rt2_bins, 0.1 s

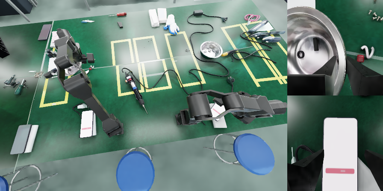R 26 -452 84, 26 -33 -91, -78 -62 0, 60. L 480 417 88, 31 33 -89, 11 -95 -31, 11. Camera -39 39 659, 34 -4 -94, -15 -99 -1

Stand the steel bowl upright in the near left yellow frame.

0 128 128 128 128 128 128 0 119 142 128 128 128 136 255
